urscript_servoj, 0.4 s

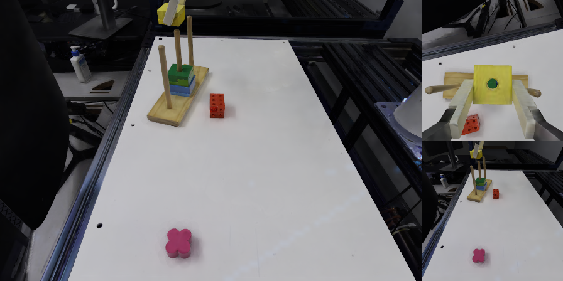R joints -65 16 51 -124 -34 158 71, 640 -154 218, 41 -13 -90, -24 -97 4, 50. Camera 563 449 416, -2 -69 -72, -100 1 3
servoj([-1.1378, 0.2793, 0.8958, -2.1715, -0.5898, 2.7586, 1.2326])
rq_move(91)

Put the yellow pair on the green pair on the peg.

servoj([-1.1336, 0.3322, 0.9025, -2.1340, -0.5514, 2.7374, 1.1715])
rq_move(225)
